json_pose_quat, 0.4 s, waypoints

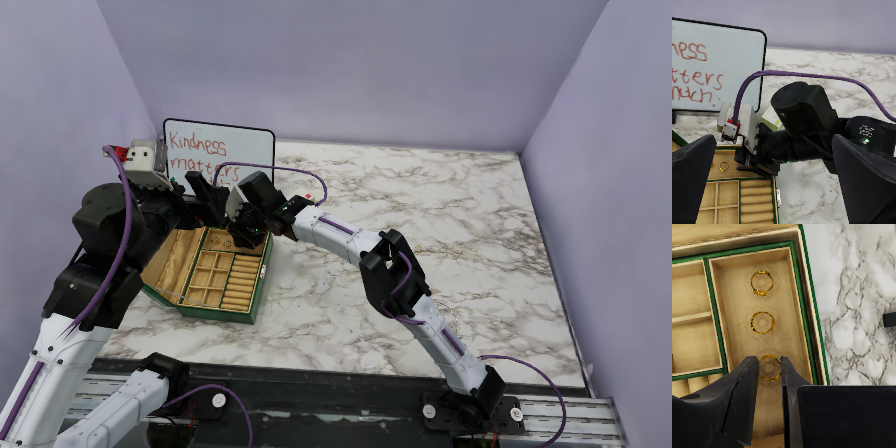R 361 232 71, 17 75 -64, 98 -22 1, 19. L 274 231 364, 97 -21 -14, -18 -96 23, 87. Camera -159 -5 900, 57 0 -82, 4 -100 3
{"right": {"position": [0.361, 0.232, 0.071], "rotation": [0.264, -0.706, -0.566, -0.333], "gripper": 0.019}, "left": {"position": [0.274, 0.231, 0.364], "rotation": [0.147, 0.755, 0.006, 0.639], "gripper": 0.087}}

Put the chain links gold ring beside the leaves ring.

{"right": {"position": [0.362, 0.229, 0.056], "rotation": [0.259, -0.715, -0.565, -0.319], "gripper": 0.013}, "left": {"rotation": [0.147, 0.754, 0.006, 0.640]}}
